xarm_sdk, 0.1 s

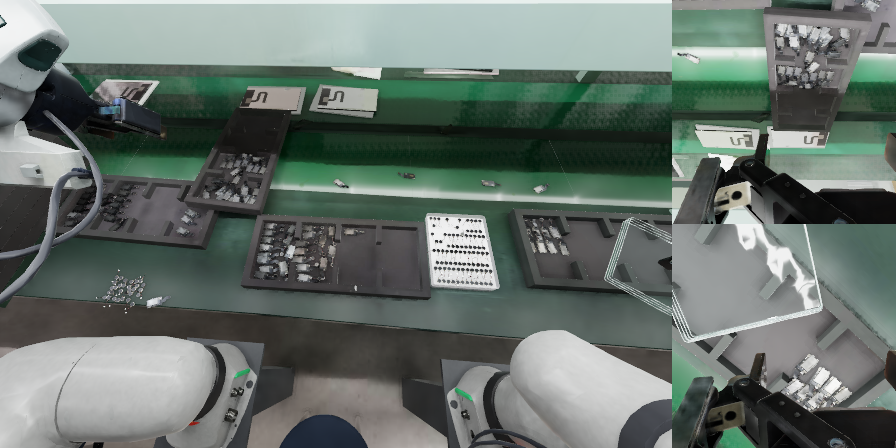R 295 -622 196, 7 -8 -99, -68 73 -10, 88. L 350 366 400, 51 -1 -86, 0 100 -2, 88. Camera 43 10 704, 47 7 -88, 8 -100 -3
right.set_servo_cartesian([294.6, -621.9, 195.5, -174.1, -0.1, -137.1])
right.set_gripper_position(850)
left.set_servo_cartesian([349.9, 365.6, 400.5, -178.8, 30.7, -179.2])
left.set_gripper_position(849)

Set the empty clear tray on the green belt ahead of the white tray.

right.set_servo_cartesian([269.0, -658.8, 154.8, -177.6, -0.3, -130.2])
